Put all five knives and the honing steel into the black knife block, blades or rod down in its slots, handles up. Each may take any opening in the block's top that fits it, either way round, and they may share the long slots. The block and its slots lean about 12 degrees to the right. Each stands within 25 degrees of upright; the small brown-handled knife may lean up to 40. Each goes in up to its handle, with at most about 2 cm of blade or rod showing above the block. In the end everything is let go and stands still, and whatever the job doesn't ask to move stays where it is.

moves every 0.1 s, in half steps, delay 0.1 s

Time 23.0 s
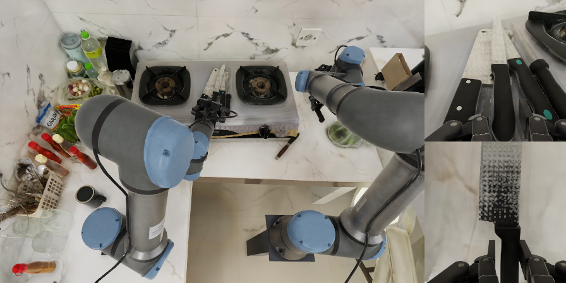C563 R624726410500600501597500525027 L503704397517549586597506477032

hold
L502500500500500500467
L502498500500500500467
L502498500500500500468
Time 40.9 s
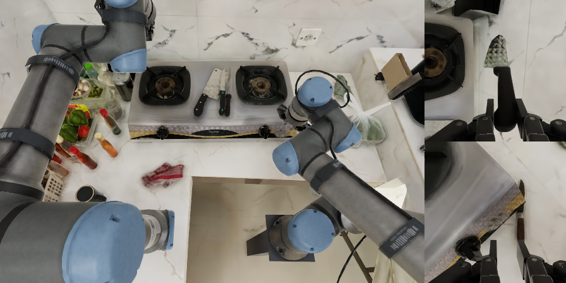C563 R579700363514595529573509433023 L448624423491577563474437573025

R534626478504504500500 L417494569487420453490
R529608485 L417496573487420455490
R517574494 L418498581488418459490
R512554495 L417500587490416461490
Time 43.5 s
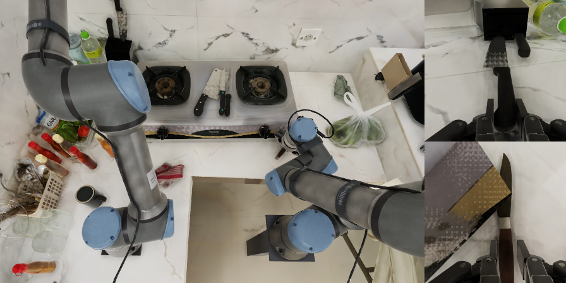C563 R585734363515595527572508432023 L412634475482592535402480502025

R502514504
R500504502
hold
hold
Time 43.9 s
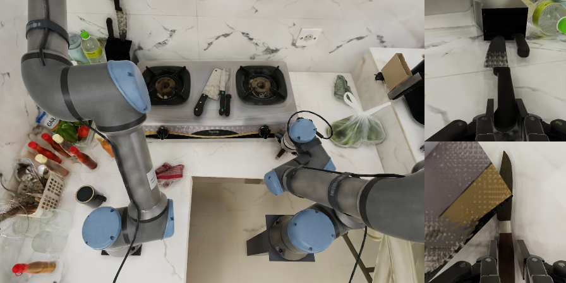C563 R585735363515595527572508431023 L412634475482592535402480502025

hold
hold
R500498500500500500476 L498514500
R500498500500500500476 L494526501
R500498500500500500477 L490552501
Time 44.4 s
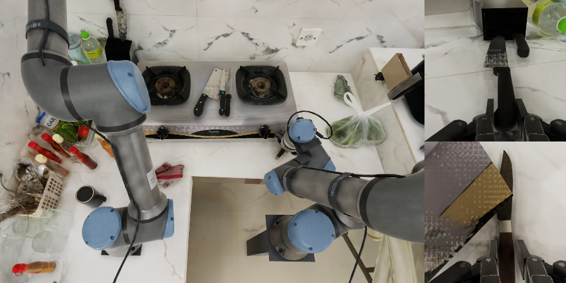C563 R585735363515595527573508432017 L411637475481592536402480502025

R500500500500500500483 L486564501
R504496496500500500483 L484578500
R507492491500500500483 L482580500
R516490480 L482582500
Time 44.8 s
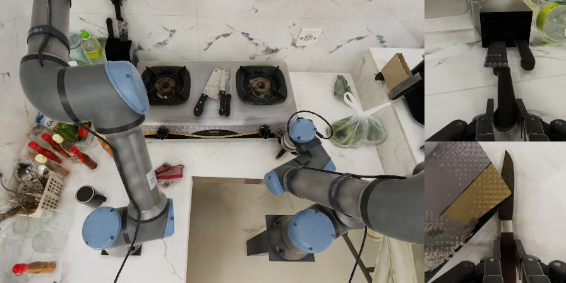C563 R585735363515595527573508432017 L408649475481592536402480502025

R521492474 L482582500
R523494471 L484582500
R522496476 L484582500
R516480482 L486568501
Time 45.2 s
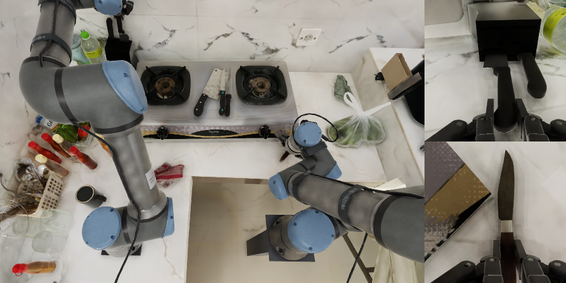C563 R589733358515595527573508432017 L405663475481592536402479502025

R511464489 L488558501
R504454496 L494536501
R502458498 L496524500
R502474500 L498510500498500500514
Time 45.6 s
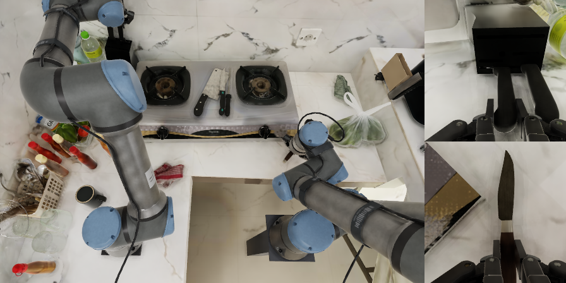C563 R590726357515595526573508432017 L404670475481591536402479502025

R500488500 L498510500498500500507
L500506500498500500507
hold
hold
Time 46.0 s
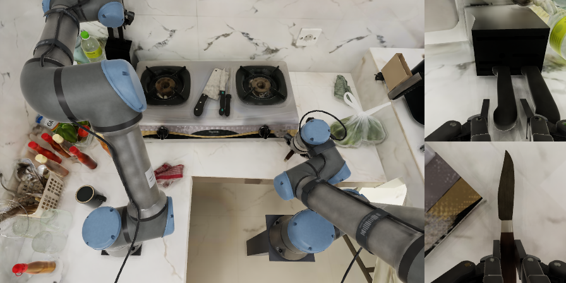C563 R590725357515595527573508432017 L404671475481592535402479502032

hold
hold
hold
hold
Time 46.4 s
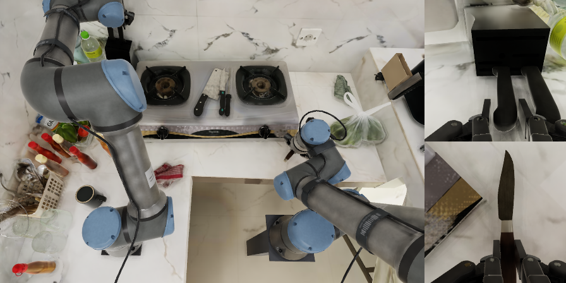C563 R590725357515595527572508432017 L404671475481592535402479502032

hold
R500478498 L504488496
R499458494 L505476491
R497420490 L512458477
R493400489 L517446466
R487372495 L533432434503514506500
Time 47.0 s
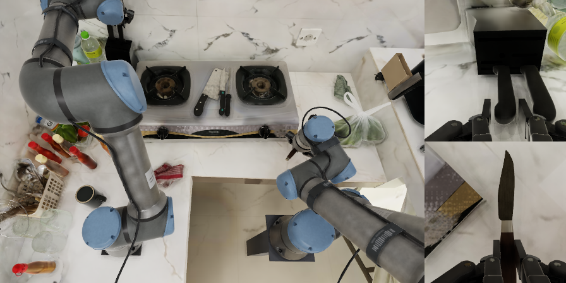C563 R590714355515595526572507432017 L405666472481592535402479502032

R482362502 L547422413503528510500
R477356512 L563422395506554521500
R472358521 L569430396507568527500
R466364536500496500490 L576446397508580535500
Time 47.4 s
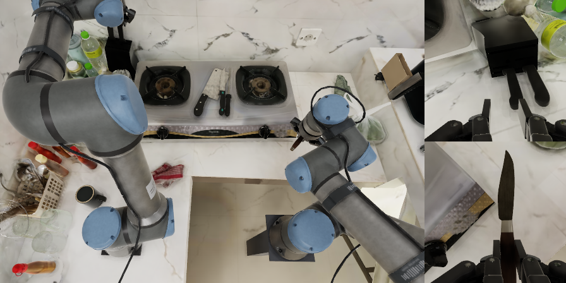C563 R585686357515595527573508432017 L417652453483588544412466533032

R461368546500492500490 L578448401510580537500
R454376559500488500490 L580456405510580541500
R449380566500484500490 L580456405510580541500
R442392577500482500490 L581458409513578543500
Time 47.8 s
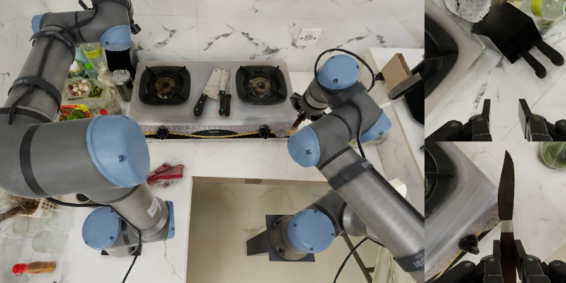C563 R578666366513595528577508436017 L429644438486582556444447563032

R438398581500480500490 L583460411513578545500
R431410588500480500490 L585462415515576547500
R427414590500478500490 L587464414515574549500
R420426595498478500490 L590464416519572548500
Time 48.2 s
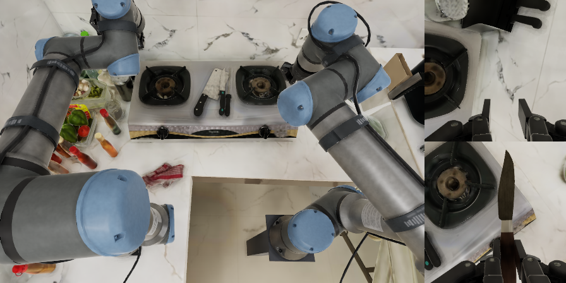C563 R565647384509595529585508448017 L446637421495572569502431572032

R414430596498478500490 L592464418519570550500
R403442593500480500490 L594464422522570552500
R397448589500480500490 L596464423522568554500
R386460578500482500490 L599466425526566556500
